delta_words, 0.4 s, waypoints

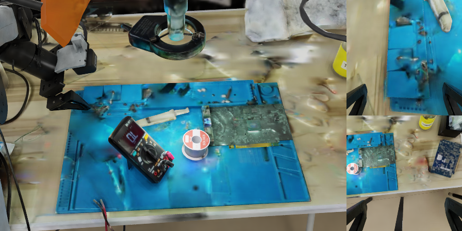R 280 374 374, 0 89 46, 100 1 -2, 98. L -200 633 596, 61 77 18, 5 19 -98, 97. Camera 689, -1 78 63, 100 2 0

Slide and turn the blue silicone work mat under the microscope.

done
